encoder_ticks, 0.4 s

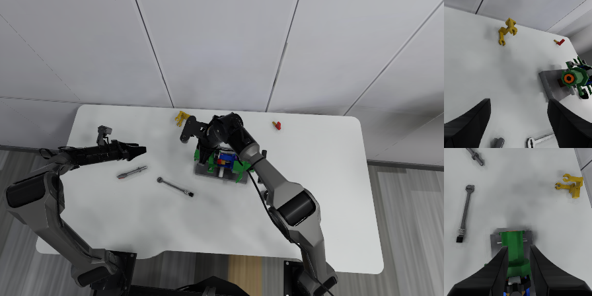R joints 38 124 -114 12 64 -44, 391 44 169, 14 38 -91, 97 -23 6, 24. L joints 26 121 -61 -74 66 92, 398 282 91, 40 -77 -49, -41 -63 66, 70. Camera 58 -45 958, 38 3 -92, 5 -100 -1
2479,3462,749,2189,2778,1548,24,2347,3424,1350,1207,2802,3097,70

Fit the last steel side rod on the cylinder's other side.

2650,3602,643,2106,2795,1826,33,2347,3429,1360,1205,2809,3102,70
